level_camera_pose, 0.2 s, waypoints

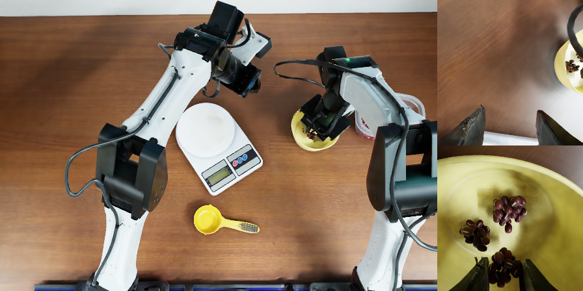R 219 866 347, -12 99 -12, 66 -1 -75, 20. L 63 768 434, 49 85 18, 70 -26 -66, 42. Camera 908, -1 94 34, 100 1 0
R555717337488599488566499425020 L516692359549585518570474434042

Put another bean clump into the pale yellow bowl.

R553720336487598486569499427019
